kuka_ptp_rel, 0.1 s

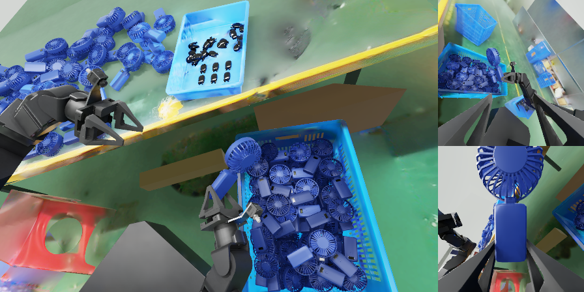R joints -15 22 1 -100 -92 -6 53, 481 -186 11, 63 77 -9, 30 -35 -89, 47. L joints 75 -32 -59 99 116 17 -49, 471 -16 201, 15 -91 -40, -67 -39 63, 71. Camera 454 -407 561, 21 46 -86, 56 -78 -28

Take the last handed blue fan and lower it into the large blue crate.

R: PTP_REL {A1 -0.55, A2 1.83, A3 1.59, A4 1.53, A5 3.48, A6 -2.57, A7 0.11}
R: GRIP(1.8)
L: PTP_REL {A1 0.03, A2 0.10, A3 0.20, A4 0.02, A5 0.04, A6 0.30, A7 -0.37}
L: GRIP(71.9)
